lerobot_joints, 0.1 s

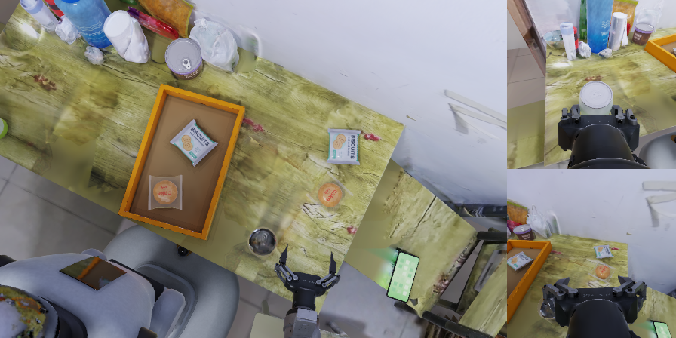R joints -120 72 72 135 20 -32 -38, 305 -346 193, 79 21 -57, 27 -96 2, 102. L joints 39 25 75 -98 -83 -33 22, 224 573 113, 68 -19 -71, -26 -97 1, 62. Camera 258 -224 1383, 13 7 -99, 44 -90 0
{"right_j1.pos": -120.3, "right_j2.pos": 72.0, "right_j3.pos": 72.2, "right_j4.pos": 134.9, "right_j5.pos": 19.6, "right_j6.pos": -32.0, "right_j7.pos": -38.1, "right_grip.pos": 100, "left_j1.pos": 39.3, "left_j2.pos": 25.1, "left_j3.pos": 75.4, "left_j4.pos": -98.4, "left_j5.pos": -82.7, "left_j6.pos": -32.9, "left_j7.pos": 22.0, "left_grip.pos": 61}

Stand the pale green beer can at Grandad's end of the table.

{"right_j1.pos": -120.3, "right_j2.pos": 72.0, "right_j3.pos": 72.2, "right_j4.pos": 134.9, "right_j5.pos": 19.6, "right_j6.pos": -32.0, "right_j7.pos": -38.1, "right_grip.pos": 100, "left_j1.pos": 34.7, "left_j2.pos": 25.2, "left_j3.pos": 78.2, "left_j4.pos": -97.8, "left_j5.pos": -81.4, "left_j6.pos": -31.5, "left_j7.pos": 22.3, "left_grip.pos": 100}
